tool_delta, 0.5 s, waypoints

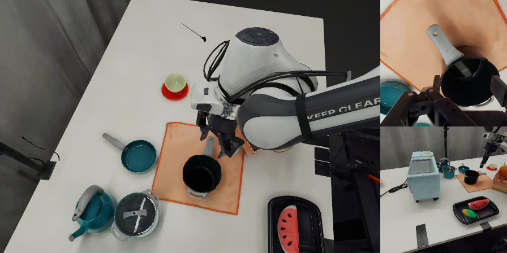R 61 626 260, -15 97 -18, 65 -4 -76, 68. Camera 775, 0 89 46, 100 0 0

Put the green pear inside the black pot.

R693517461475509450499
